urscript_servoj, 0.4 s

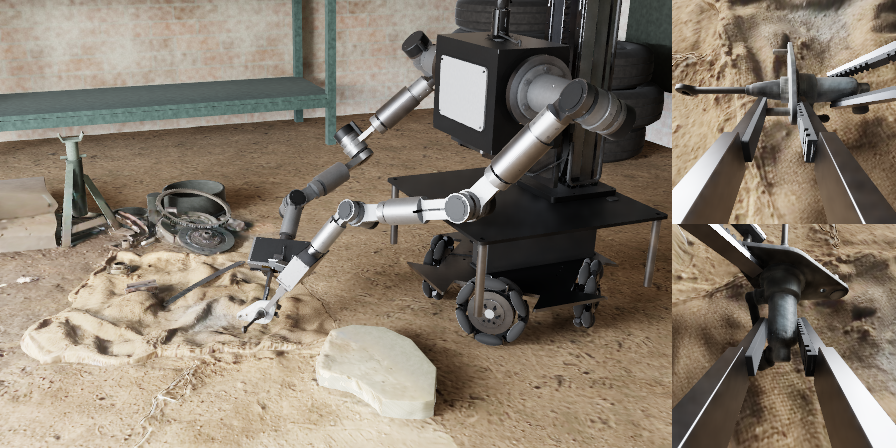R joints 135 -74 -145 -45 91 37 -60, 531 -121 15, 43 62 -65, 81 -58 -1, 24. L joints -116 -120 146 -36 19 46 -34, 542 -60 44, 53 -27 -80, -58 -80 -12, 23. Camera 976 1621 881, -32 -88 -34, -94 34 0
servoj([2.3632, -1.2872, -2.5324, -0.7775, 1.5827, 0.6381, -1.0391]) # right
rq_move(190) # right
servoj([-2.0286, -2.0871, 2.5565, -0.6345, 0.3367, 0.7942, -0.6000]) # left
rq_move(191) # left

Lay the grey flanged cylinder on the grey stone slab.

servoj([2.3837, -1.2417, -2.5336, -0.8865, 1.5075, 0.6762, -0.9097]) # right
rq_move(254) # right
servoj([-2.0088, -2.0734, 2.5390, -0.7700, 0.3193, 0.8970, -0.5366]) # left
rq_move(255) # left
